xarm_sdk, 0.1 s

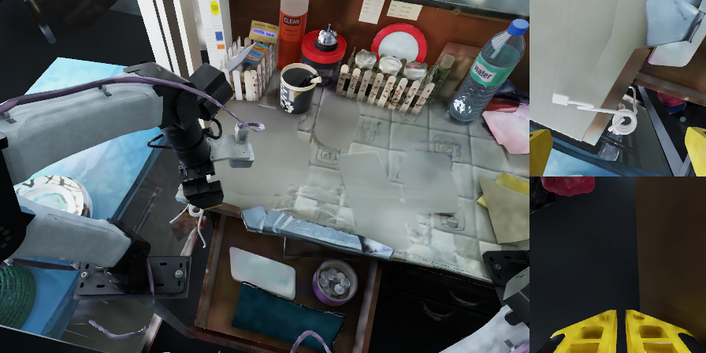R -186 42 -104, 22 24 -95, 94 -30 15, 5. L 162 255 103, 3 -16 -99, -98 -20 0, 91. Camera -190 165 651, 54 -3 -84, -3 -100 2
right.set_servo_cartesian([-186.1, 41.9, -104.5, 171.3, -16.9, 75.1])
right.set_gripper_position(48)
left.set_servo_cartesian([161.6, 254.6, 102.8, 179.8, -9.1, -78.2])
left.set_gripper_position(821)

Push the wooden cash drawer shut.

right.set_servo_cartesian([-123.4, 26.4, -94.8, 162.4, -16.8, 76.8])
right.set_gripper_position(45)
left.set_servo_cartesian([161.6, 254.6, 102.7, 179.8, -9.1, -78.2])
left.set_gripper_position(823)
